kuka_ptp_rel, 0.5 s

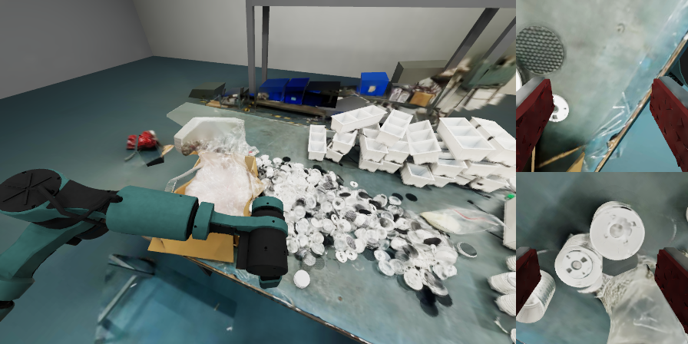R joints 51 1 140 84 -87 67 -27, 488 -705 138, 0 0 -100, 36 -93 0, 56. L joints -41 110 14 -75 -99 75 -8, 540 -21 89, 2 -2 -100, -100 -8 -2, 45. Base. Camera 389 -1 601, 70 0 -72, 0 -100 0

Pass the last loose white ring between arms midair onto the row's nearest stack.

R: GRIP(55.5)
L: PTP_REL {A1 -7.92, A2 -1.09, A3 4.40, A4 -5.09, A5 -8.51, A6 -3.55, A7 22.01}
L: GRIP(43.6)
